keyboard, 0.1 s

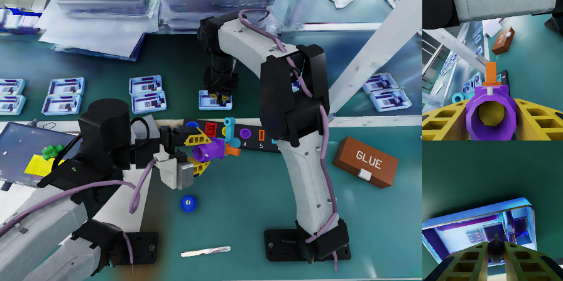R 30 565 411, 0 100 -1, 98 0 -21, 14. L -12 401 158, 96 25 14, -6 65 -76, 38. Camera 590, 0 91 41, 100 0 0

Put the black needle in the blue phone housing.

R> x14 L> x18
